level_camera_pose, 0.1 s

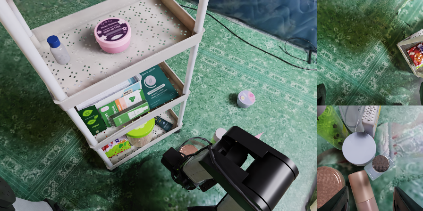R 177 813 207, 49 79 36, 53 5 -84, 46. L -442 456 285, -1 89 46, 100 -2 6, 98. Camera 945, 0 87 49, 100 0 0
R544703302549579536553505416046 L390614321499589546600498506098

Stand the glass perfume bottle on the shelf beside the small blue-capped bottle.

R552707299557576532554495416046
